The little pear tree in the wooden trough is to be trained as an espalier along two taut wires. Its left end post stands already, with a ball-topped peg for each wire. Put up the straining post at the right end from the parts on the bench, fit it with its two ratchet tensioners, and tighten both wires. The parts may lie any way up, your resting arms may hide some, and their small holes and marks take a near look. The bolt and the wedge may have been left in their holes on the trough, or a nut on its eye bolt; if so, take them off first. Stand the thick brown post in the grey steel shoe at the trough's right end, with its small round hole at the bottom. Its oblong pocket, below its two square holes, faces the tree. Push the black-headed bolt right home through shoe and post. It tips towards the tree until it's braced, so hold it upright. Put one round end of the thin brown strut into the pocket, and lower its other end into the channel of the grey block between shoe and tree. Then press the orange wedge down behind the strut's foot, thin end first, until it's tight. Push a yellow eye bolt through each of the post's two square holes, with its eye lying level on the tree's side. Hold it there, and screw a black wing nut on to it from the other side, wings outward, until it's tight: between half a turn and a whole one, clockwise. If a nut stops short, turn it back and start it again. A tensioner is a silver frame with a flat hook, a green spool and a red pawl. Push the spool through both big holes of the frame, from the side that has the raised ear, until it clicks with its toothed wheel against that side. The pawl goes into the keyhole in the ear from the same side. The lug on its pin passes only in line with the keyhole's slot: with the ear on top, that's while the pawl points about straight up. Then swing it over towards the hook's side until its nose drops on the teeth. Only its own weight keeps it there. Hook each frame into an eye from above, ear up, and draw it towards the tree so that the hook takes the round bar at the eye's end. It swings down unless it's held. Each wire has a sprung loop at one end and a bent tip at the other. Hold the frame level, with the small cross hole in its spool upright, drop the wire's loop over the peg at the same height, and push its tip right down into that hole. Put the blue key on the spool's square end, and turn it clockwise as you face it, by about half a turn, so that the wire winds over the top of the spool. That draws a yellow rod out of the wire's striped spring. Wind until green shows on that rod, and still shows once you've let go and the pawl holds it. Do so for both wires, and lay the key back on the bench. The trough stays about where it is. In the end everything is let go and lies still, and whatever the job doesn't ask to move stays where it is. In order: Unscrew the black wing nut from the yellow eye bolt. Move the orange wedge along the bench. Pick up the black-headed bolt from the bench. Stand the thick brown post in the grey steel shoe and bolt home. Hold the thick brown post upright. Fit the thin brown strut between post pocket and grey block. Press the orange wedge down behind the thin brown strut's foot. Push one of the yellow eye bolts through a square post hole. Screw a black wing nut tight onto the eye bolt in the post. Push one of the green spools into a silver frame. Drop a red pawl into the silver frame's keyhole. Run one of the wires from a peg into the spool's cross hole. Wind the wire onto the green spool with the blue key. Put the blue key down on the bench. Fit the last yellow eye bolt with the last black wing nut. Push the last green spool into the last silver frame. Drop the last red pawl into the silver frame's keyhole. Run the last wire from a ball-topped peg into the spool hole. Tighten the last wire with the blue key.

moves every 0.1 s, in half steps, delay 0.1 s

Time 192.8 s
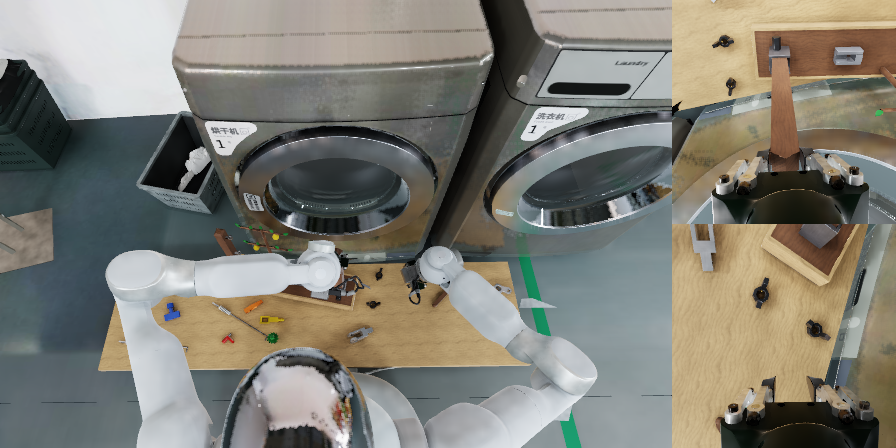C562 R554817363489597523468475591034e614725274 L494764363512587548402503519030e398685315

R556534496508486466500
R558534496508486464500
R557534494506486464500
R552534496506488466500
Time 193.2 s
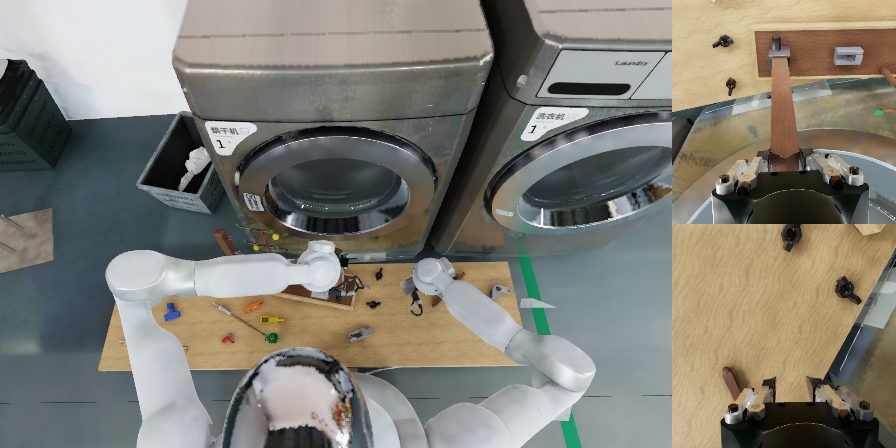C562 R569824363514594531452479585033e613724275 L494764363512587548402503519030e398685315

R552536498508488466500
R556536496508486466500
R557538492506486466500
R553536494506488468500e488524497
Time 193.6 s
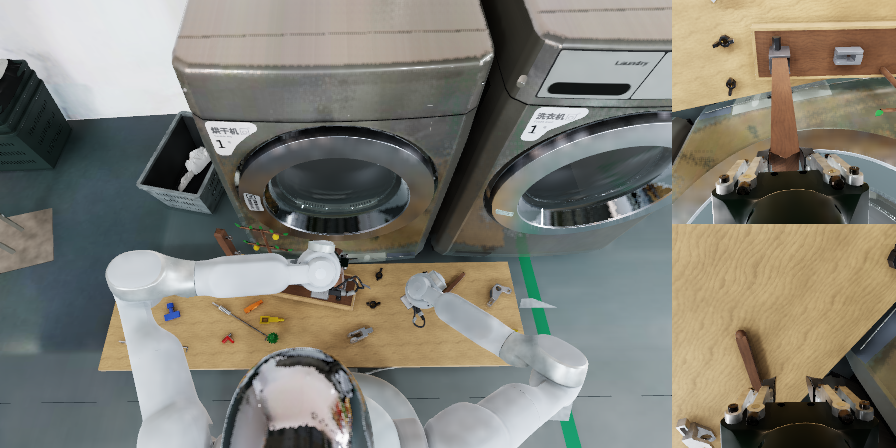C562 R582830364534585541440486578033e612726275 L494764363512587548402503519030e398685315

R542532495504492474500e486526495
R532526494503494480500
R518512499503496488500
R514514495501496490500
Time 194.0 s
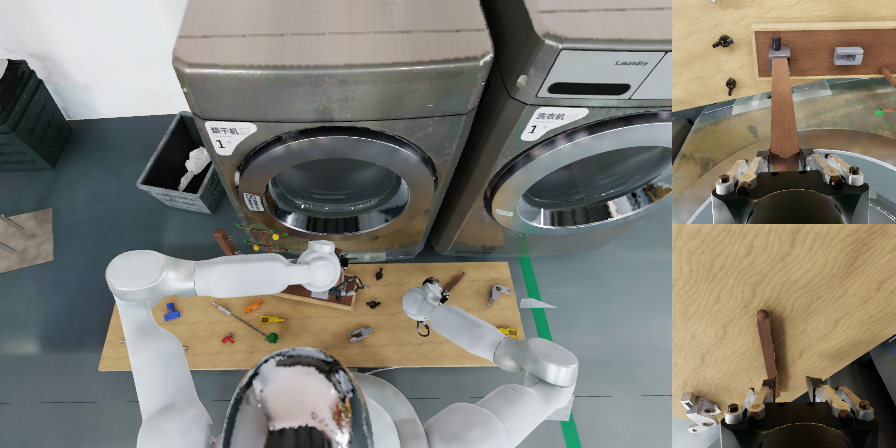C562 R589834363543578545434493575033e610730275 L494764363512587548402503519030e398685315

R518512501503496488500
R518514497501496488500
R514512497501496490500
R514510497503498492500e495518490
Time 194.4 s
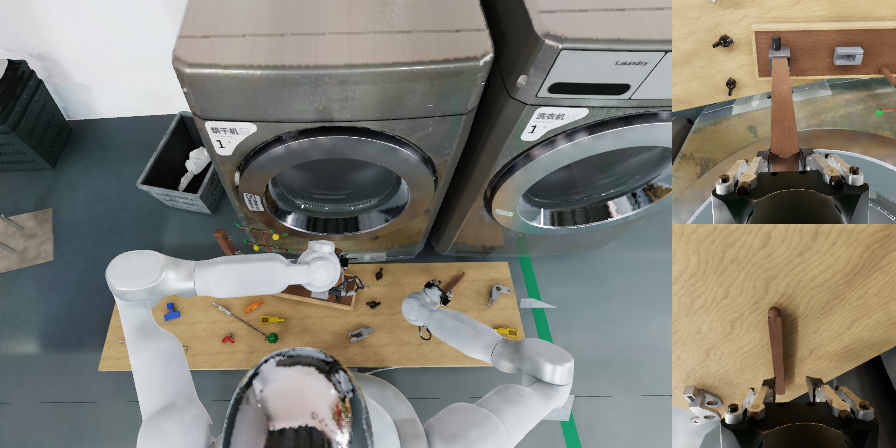C562 R592836364548574548432497573033e609731275 L494764363512587548402503519030e398685315

R508508497e495518486
R508506499500500496500
R512504505503498492500
R512508499501498492500
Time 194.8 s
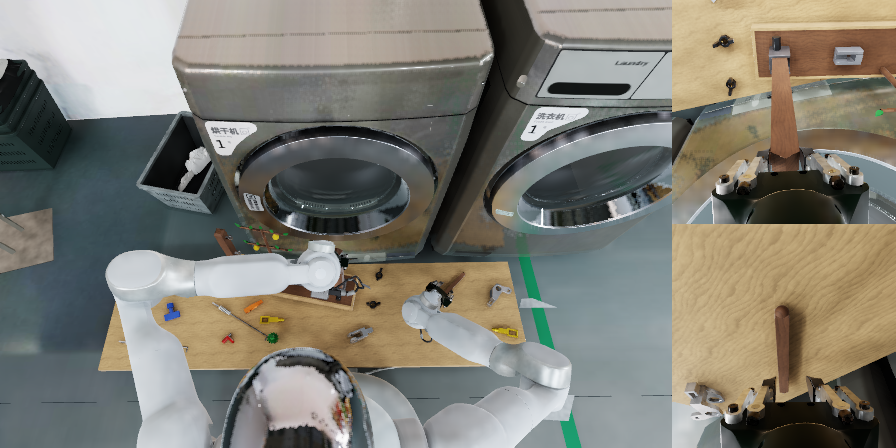C562 R594837364550571550431498572033e609733273 L494764363512587548402503519030e398685315

R504508496
hold
hold
hold
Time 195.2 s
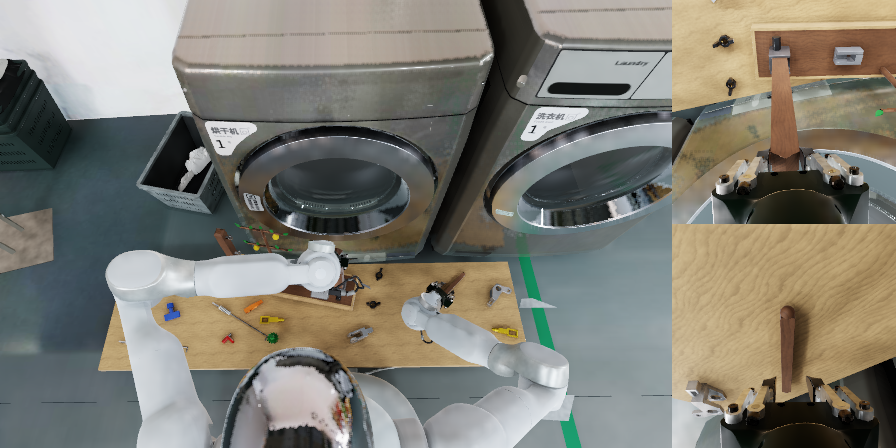C562 R595838364551570550430500572033e608734274 L494764363512587548402503519030e398685315

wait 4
R510508505
R518516507
R521520509
R517520509
R514514507
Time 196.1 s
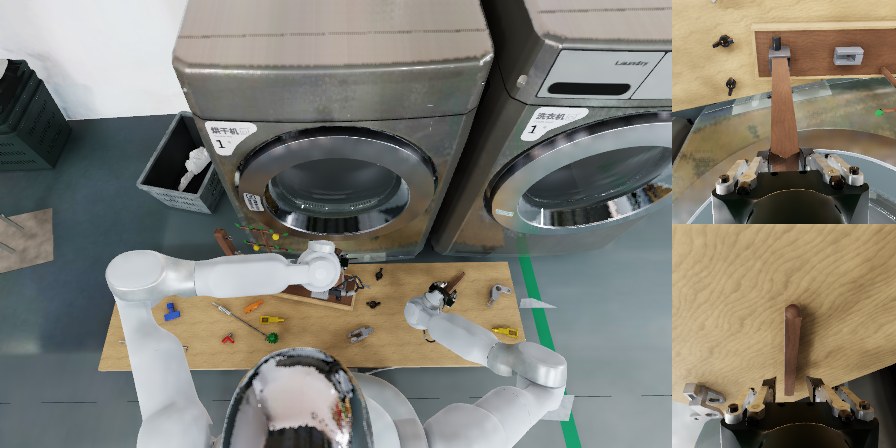C562 R599841366551570550430500572033e607735274 L494764363512587548402503519030e398685315

R510512505e497512490
R508510507e495514488
R506510506
R505508508
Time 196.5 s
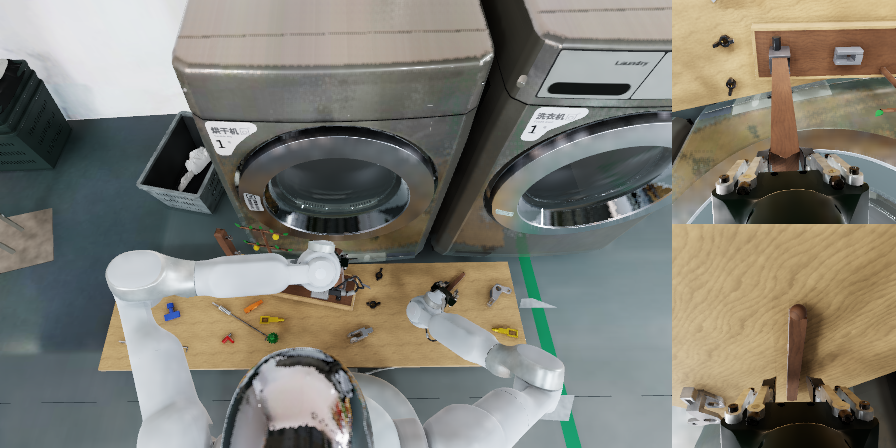C562 R600843367551570550430500572033e606737273 L494764363512587548402503519030e398685315

R506510506
R506510506
R504506502500500502467
R500502500500500502467
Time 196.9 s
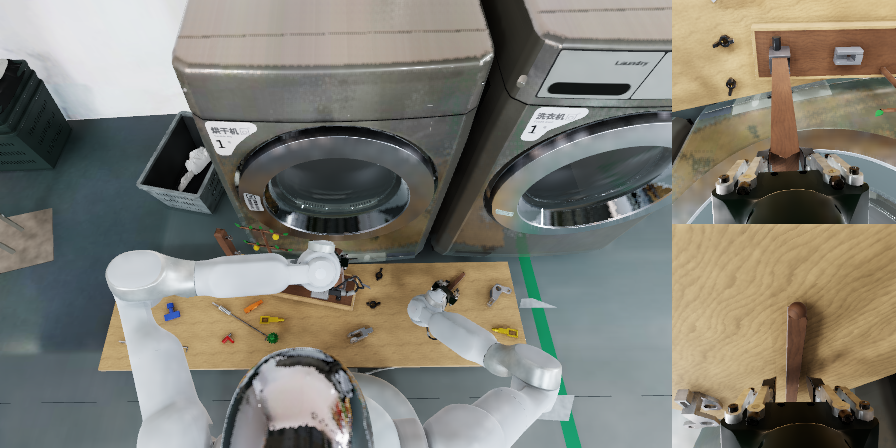C562 R601845368551570550430500572022e605737273 L494764363512587548402503519030e398685315

R502500498500500500478
R500500500500500500487
R500500500500500500487
R500500500500500500487
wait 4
R499476490498500504490
R495452480497502508490
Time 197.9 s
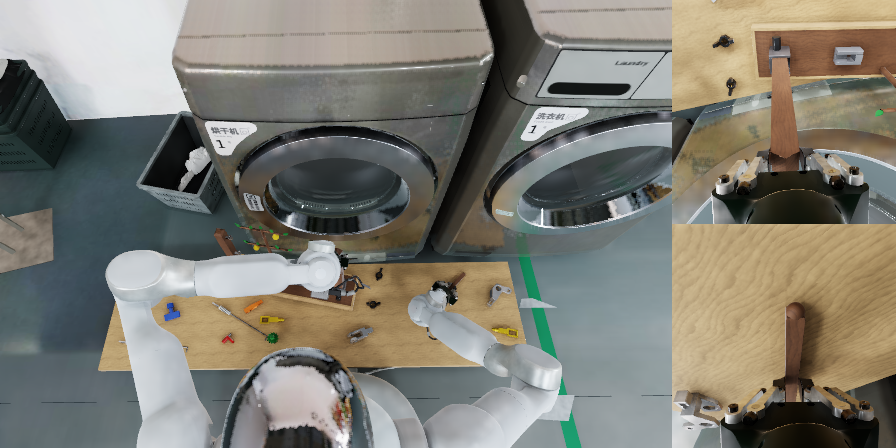C562 R601844367550571549430500571014e608735272 L494764363512587548402503519030e398685315

R494440464495502516490
R487442451491502521490
R484442441488502525490
R476446434488504531490
